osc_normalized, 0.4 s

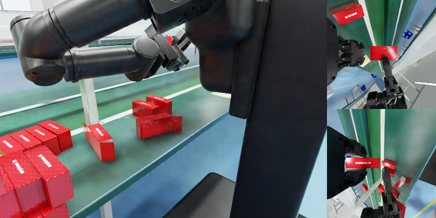R 308 -188 267, 40 48 -78, -28 87 40, 40. L 240 -139 214, 36 -87 -33, -60 -49 63, 0. Camera -286 584 375, 60 -70 -38, -76 -65 1

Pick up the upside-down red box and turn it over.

[0.000, 0.000, 0.000, 0.000, 0.000, 0.000, 1.00, -0.020, 0.052, 0.019, 0.000, 0.000, 0.000, 1.00]
